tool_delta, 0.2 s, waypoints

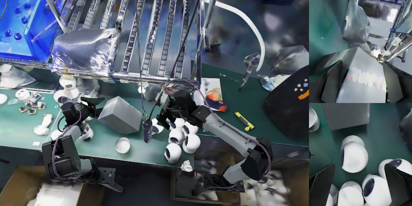R 46 779 404, -74 60 32, 38 -3 93, 86. L -285 831 505, 45 28 85, 5 -96 29, 72. Camera 983, 1 85 53, 100 -1 0

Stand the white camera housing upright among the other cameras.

R452487500503485504501 L500500500500500500499
